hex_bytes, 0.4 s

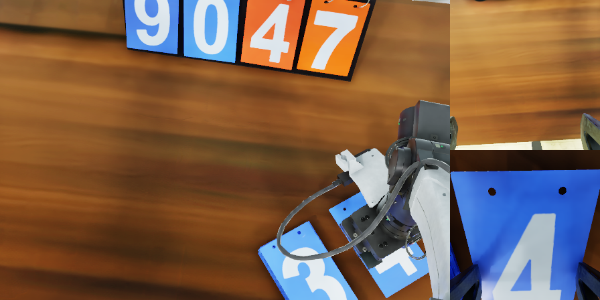R 218 818 209, 0 100 -2, 87 1 49, 74. L -306 538 238, 7 87 48, 99 1 -16, 98. Camera 861, 1 93 38, 100 -1 0

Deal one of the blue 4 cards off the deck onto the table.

7F47F38C27FE80480950D800800800800800800000
